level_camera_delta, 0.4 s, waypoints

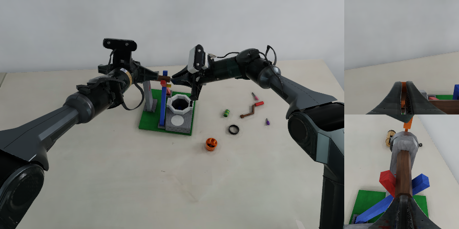R 13 531 496, -86 47 20, 15 -14 98, 10. L -109 482 507, 13 48 87, 99 1 -16, 7. Camera 714, 0 83 56, 100 0 0

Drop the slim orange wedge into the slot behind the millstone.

R500500500501500500490 L499521501497498501493
